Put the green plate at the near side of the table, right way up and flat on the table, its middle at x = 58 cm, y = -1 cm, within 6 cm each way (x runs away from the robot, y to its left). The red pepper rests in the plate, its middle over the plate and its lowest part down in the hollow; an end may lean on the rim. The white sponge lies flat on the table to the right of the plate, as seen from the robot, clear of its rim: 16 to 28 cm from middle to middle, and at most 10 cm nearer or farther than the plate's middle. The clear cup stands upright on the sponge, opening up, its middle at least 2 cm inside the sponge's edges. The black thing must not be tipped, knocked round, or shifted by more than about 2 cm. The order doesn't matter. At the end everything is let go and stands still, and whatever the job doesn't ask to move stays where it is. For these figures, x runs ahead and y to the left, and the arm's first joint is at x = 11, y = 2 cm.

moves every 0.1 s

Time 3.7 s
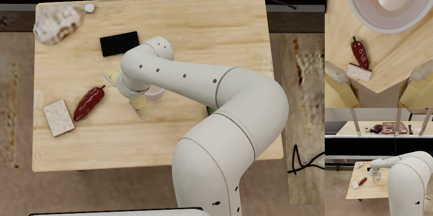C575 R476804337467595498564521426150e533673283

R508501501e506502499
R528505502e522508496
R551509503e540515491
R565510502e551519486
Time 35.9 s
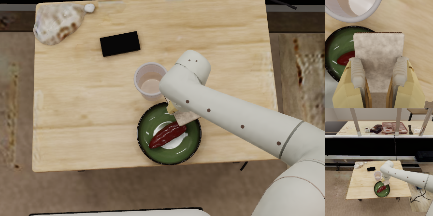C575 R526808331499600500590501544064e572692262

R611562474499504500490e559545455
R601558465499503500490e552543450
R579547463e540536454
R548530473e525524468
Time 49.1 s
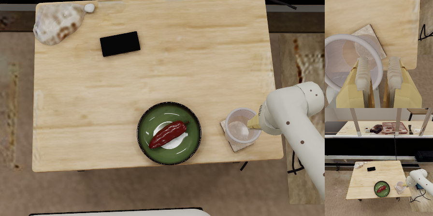C575 R575810316486599500599514495039e591700231

R502483500
R501483502
R501483501
R501483501
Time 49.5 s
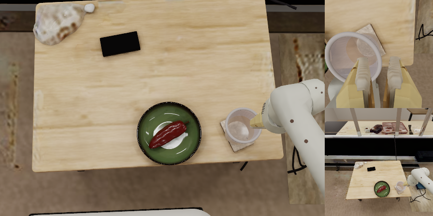C575 R576804316486599500599514494039e590697230

R502483501
R501483501
R500488501
R501487501500499500540
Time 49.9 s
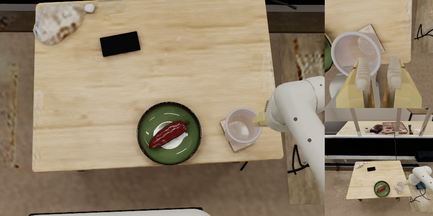C575 R577799316486599500599514495046e589695228

R501485500500499500540
R501483501501500500540
R501483501501500500528
R501483501500500500516
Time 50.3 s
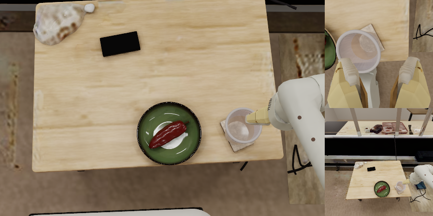C575 R578794316486599500599514495096e588693227

R501483501500500500505
R500483501
R500483501
R500488501
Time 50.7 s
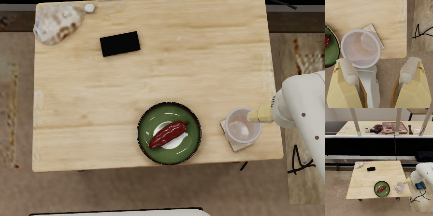C575 R578788316486599500599514495099e586691226

R500494501
R499497500
R499497500e497495501
R499498500
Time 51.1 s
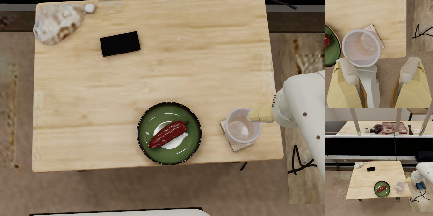C575 R578787316486599500599514494099e586690225

hold
hold
hold
hold
